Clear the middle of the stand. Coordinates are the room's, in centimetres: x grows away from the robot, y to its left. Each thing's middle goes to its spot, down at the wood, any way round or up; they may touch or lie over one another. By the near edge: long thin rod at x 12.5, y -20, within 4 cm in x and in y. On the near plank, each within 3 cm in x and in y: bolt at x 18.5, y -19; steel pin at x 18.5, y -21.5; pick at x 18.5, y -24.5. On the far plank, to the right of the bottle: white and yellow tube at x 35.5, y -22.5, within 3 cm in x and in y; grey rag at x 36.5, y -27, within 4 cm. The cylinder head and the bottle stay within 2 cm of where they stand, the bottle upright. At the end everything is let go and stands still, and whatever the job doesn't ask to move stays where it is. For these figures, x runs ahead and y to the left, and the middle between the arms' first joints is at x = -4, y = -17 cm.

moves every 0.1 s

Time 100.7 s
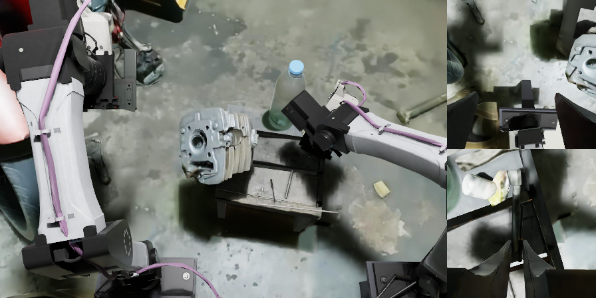C565 R551707345523585548586505449013 L439645340502589546600497500087

R493499480501495500490
R488497470501492501490
R485495466502492502490
R488495472502494503490
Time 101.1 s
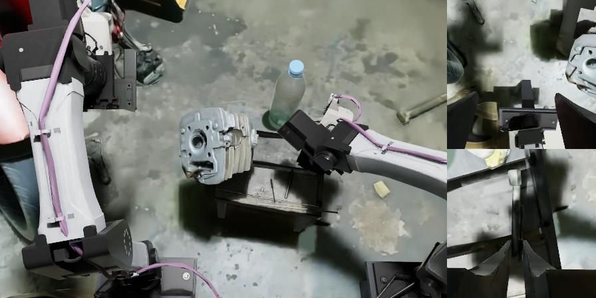C565 R547706335517585550591505459013 L439645340502589546600497500087

R487497471502494503490
R487498469502493503490
R487498470502493503490
R492506477500496500490
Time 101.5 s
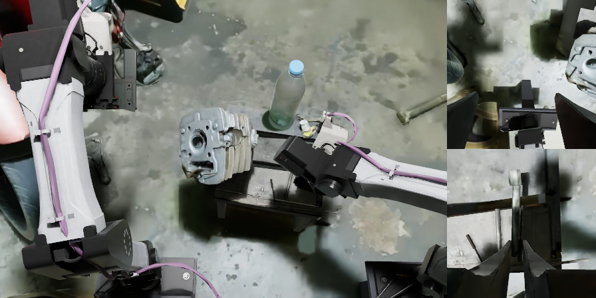C565 R543705324510585552595508469013 L439645340502589546600497500087

R497512484498499497490
R500517487498501495490
R502516491498502495490
R505520495497503494490
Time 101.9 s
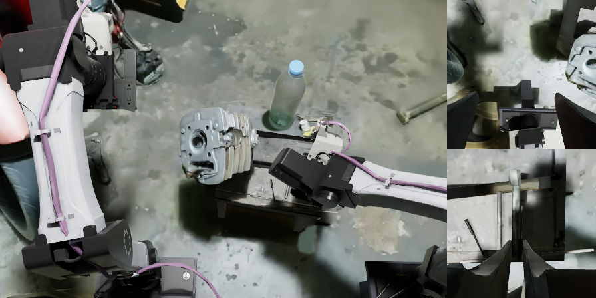C565 R541707319509585551596507472013 L439645340502589546600497500087

R508520498497503493490
R508520499497503493490
R508519499497502493490
R508518499498502494490
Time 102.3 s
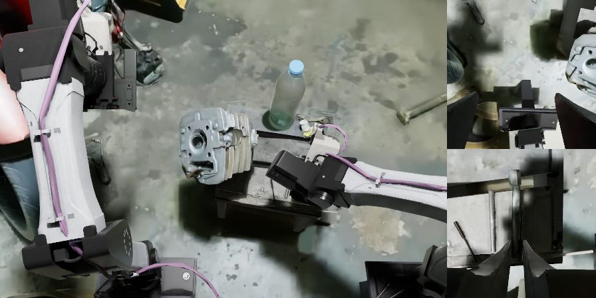C565 R542710319513586549596503471013 L439645340502589546600497500087

R508518499498502494490
R507517499498502494490
R506515500498502494490
R505512501499502495490
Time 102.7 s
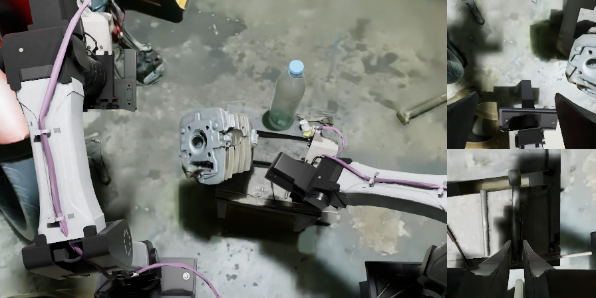C565 R543713318515586548596499471013 L439645340502589546600497500087

R504509501499502496490
R504508501500502497490
R503508502500502497490
R504508501500502497490
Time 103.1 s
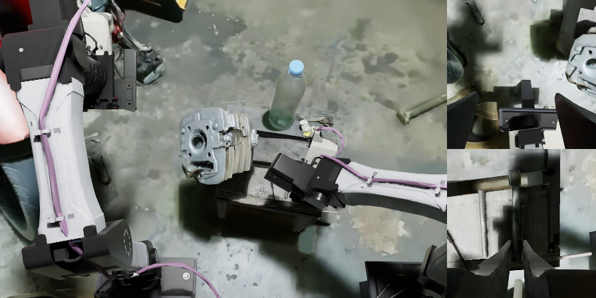C565 R543714318516587547596498471013 L439645340502589546600497500087

R503506502500502497520
R502502502500502498520
R500500503501501500516
R498499503
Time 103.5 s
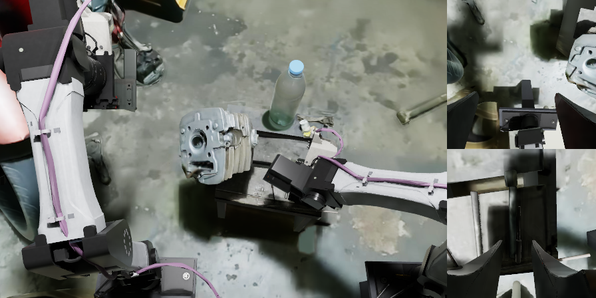C565 R544715318519586547595496470031 L439645340502589546600497500087

R499499502
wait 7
R496488502502500504500
R493477504504500507500
R491467505506500511500
R489458506508500513500
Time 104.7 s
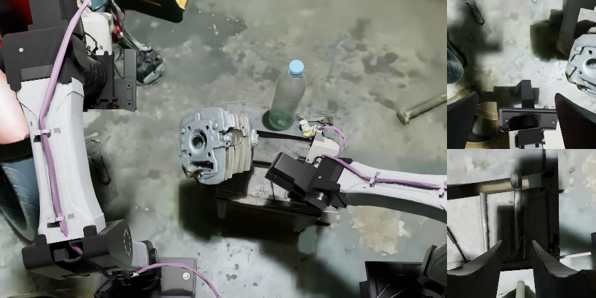C565 R543711319514586550595502470031 L439645340502589546600497500087

R505461505505500510510
R522467504502500505510
R528476502499499501506
R536483497497498498514
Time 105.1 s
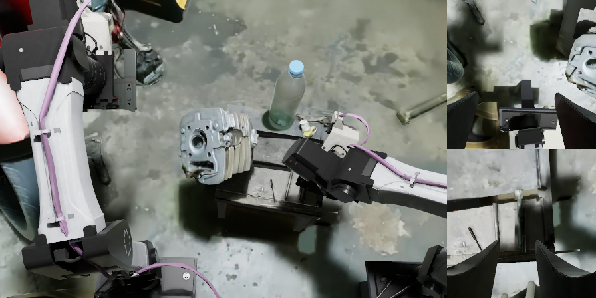C565 R547700322509584554594511467043 L439645340502589546600497500087

R540487494494496496514
R544485493494496496508
R543482495494495498513
R543483493494495497513
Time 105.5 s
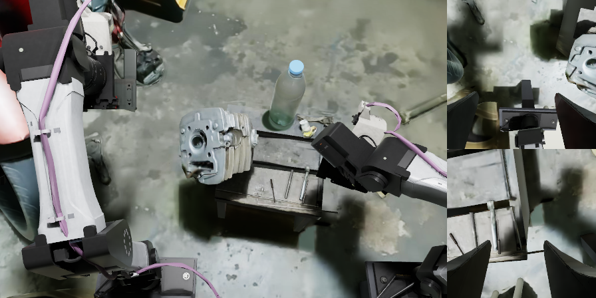C565 R560693323512585551594507465063 L439645340502589546600497500087

R542485493494495497508
R541486492494494497513
R538488492494494497513
R533489491494493498508
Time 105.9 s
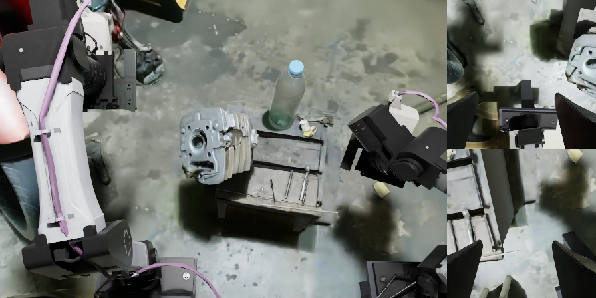C565 R574687324515586548593504464078 L439645340502589546600497500087

R526492492494493498500
R515494492496493500500
R511494494497494500509
R510493494497495501509
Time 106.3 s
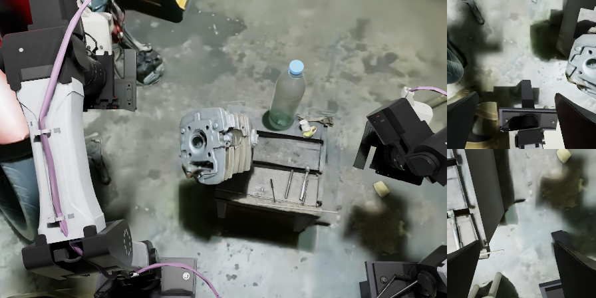C565 R580685323516588545594500467084 L439645340502589546600497500087

R511492495497496501505
R508491496499496501500
R506490497500496502500
R505489498500496502500
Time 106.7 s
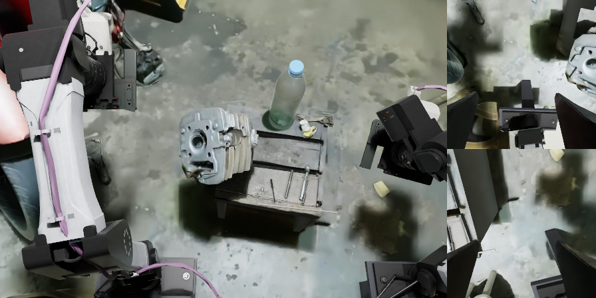C565 R584685323517588543594498467086 L439645340502589546600497500087

R506489498500496502500
R505489498500496502500
R503490497500496502500
R500491497500497503500
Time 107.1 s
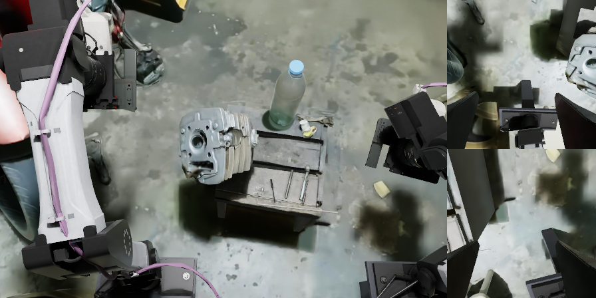C565 R586684323517589543594497467086 L439645340502589546600497500087

R498492498500497503500
R497492498501497503500
R497493498501497503500
R498493497501497503500
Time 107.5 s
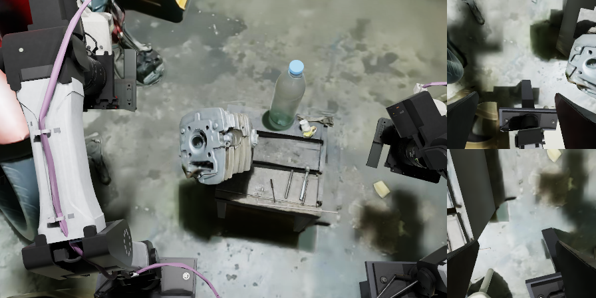C565 R586683323517589543595498468086 L439645340502589546600497500087

R498494498501498502500
R498496499
hold
hold
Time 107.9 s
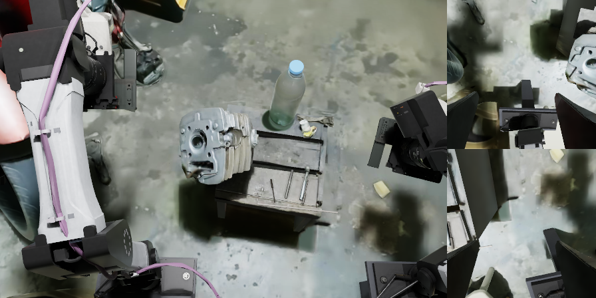C565 R586682323514589544595500470086 L439645340502589546600497500087

hold
hold
hold
hold
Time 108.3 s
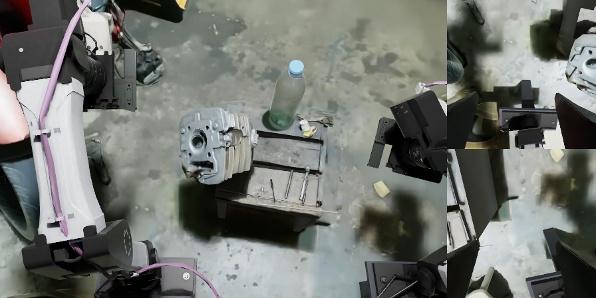C565 R586682323514589544595500470086 L439645340502589546600497500087

hold
hold
hold
hold
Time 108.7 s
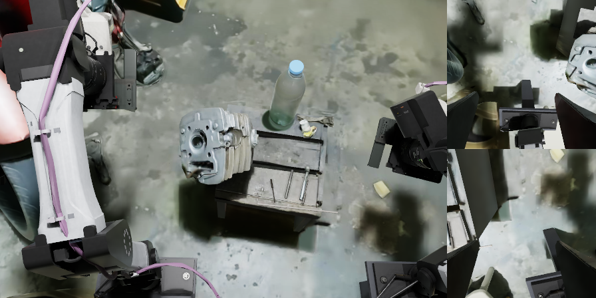C565 R586682323514589544595500470086 L439645340502589546600497500087

hold
hold
hold
hold
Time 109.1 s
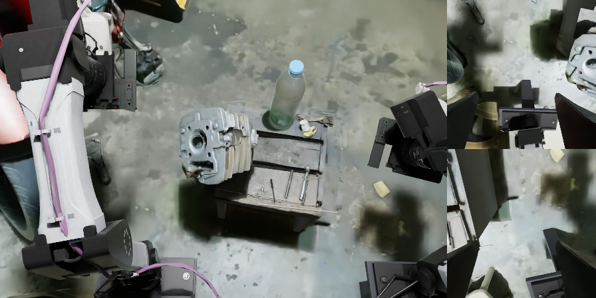C565 R586682323514589544595500470086 L439645340502589546600497500087

done
